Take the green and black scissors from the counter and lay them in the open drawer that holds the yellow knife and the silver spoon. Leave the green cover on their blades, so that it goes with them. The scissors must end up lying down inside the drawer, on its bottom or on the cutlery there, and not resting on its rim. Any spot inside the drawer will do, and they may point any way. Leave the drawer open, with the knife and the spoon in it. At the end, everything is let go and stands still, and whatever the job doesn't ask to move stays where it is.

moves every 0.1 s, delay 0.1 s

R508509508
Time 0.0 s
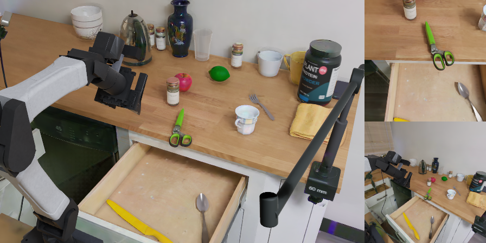C536 R465652471528571564592499461074

R517518517500498500500
R528533530499495500490
R536548539497493501490
R538557546497490502492
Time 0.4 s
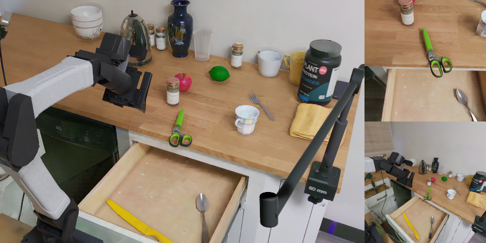C536 R470656476529570565592498461064

R538556549498488502500
R538551553501487501490
R539545557503486499500
R535544557504487499495
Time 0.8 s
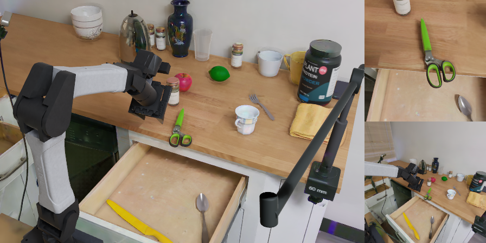C536 R483674489521575563595499469053

R532545555503488499500
R524543547502490500500
R518540540501492501500
R511532528500495501500
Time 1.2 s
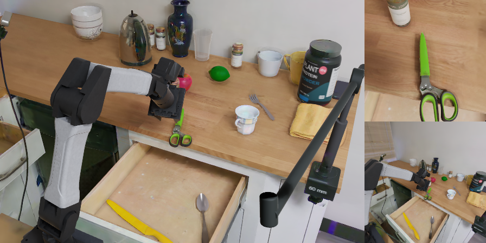C536 R492687506516573566597499478052

R506526521500496501500
R501520512499497501500
R499517506499498502500
R498517502498498502500
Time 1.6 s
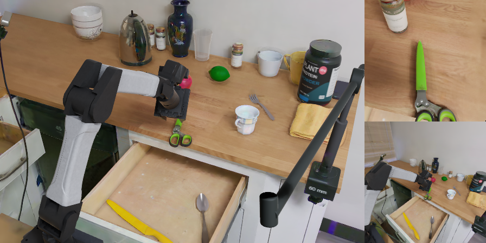C536 R496690511516572568598498479052

R497518501498498502500
R497518501498498503500
R497518500498498503500
R497517500497498503500
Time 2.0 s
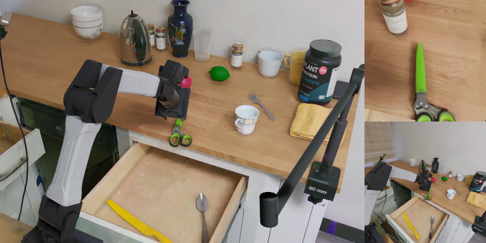C536 R496691512515571568598499480052

R497511499498499502500
R498504499
hold
hold
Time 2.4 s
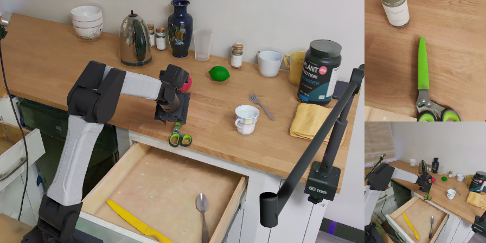C536 R495695512513573567598500481052

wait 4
R502506511500499500500
R504512523
R505520531500498500500
R501529527498497501500
R497531520497498502500
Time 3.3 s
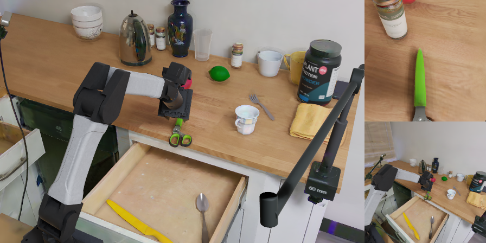C536 R498696519513571569598499482052

R497524513497498501500
R498518510
R499515508
R499516507
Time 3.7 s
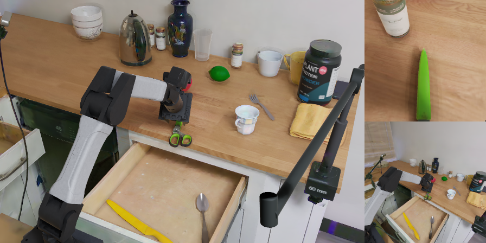C536 R498702524512572568599500484052

R499518506
R498519505
R499515505
R499513505
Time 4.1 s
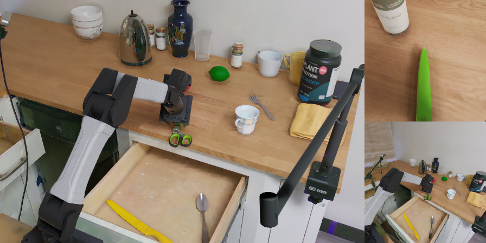C536 R498706524511573567599500484052

R500512506
R500512506
R500511506
R500509505
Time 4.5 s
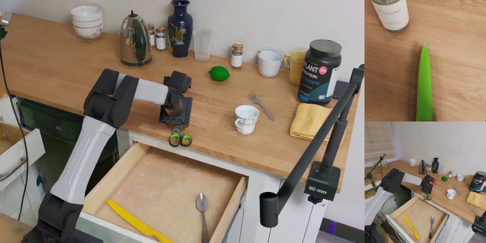C536 R498707525511573567599500484052

R500508505
R500507504
R500507504
R500507504
R499507503
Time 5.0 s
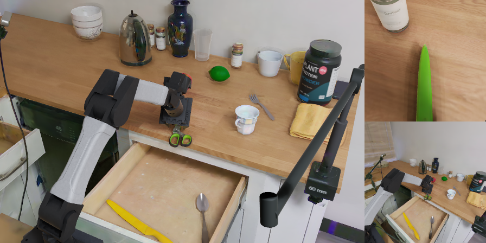C536 R498708525511573567599500484052

R500505502
hold
R502499500
R502498500
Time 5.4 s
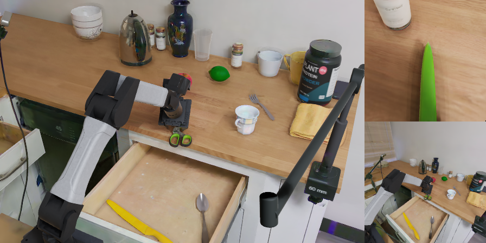C536 R497710526510573567599500485052

R502499500
R502499499
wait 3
R500500499500501500460
R500500499500501501460
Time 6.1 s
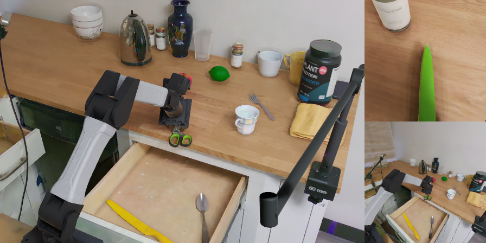C536 R497710526511573568599500485045

R500500499500501501462
R499500499500500501481
R499500499500500501482
R499500499500500501482
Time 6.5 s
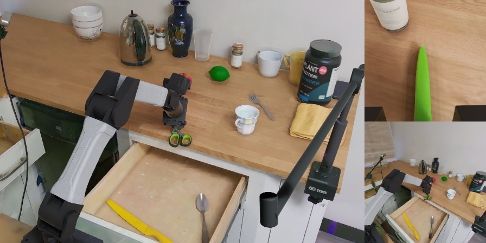C536 R498710526512573567599499484018

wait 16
R498490499
R498480498
R497465491
R495449483500498501490
R492441466500495499490
R492436453503493497490
R494448440504490495490
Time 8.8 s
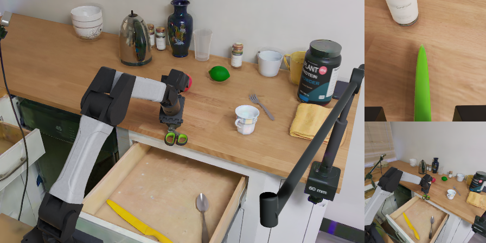C536 R493704519506576565599504486018

R496462436504488494490
R495483437504485494490
R493497440504483493490
R493512450505482493490
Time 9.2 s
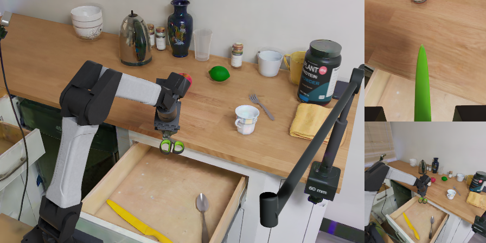C536 R490696499500576565599507492018

R497521460507482491490
R503531478509482490490
R507538490510483489490
R512545503511486488490
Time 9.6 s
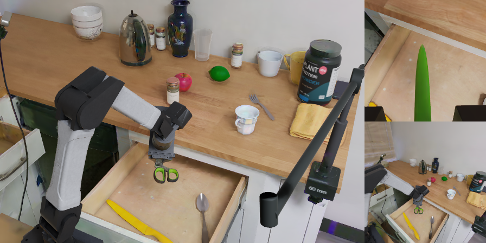C536 R484709479487577562599512506018

R513557509509488489490
R512565508507492490490
R513564509507494490490
R516557511508496489490
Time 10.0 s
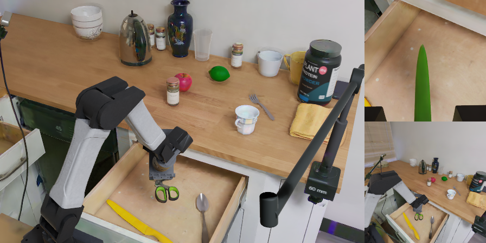C536 R482729477482575563598511515018

R518551513508497489490
R519540513508498489490
R520531514508498489490
R522517517508498489490
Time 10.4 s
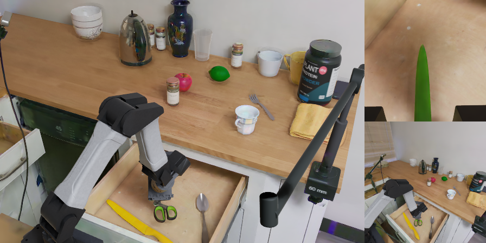C536 R481749475481576563598512516018

R525507519508498489490
R524498519508498489490
R522495516507498490490
R518496513506498491490
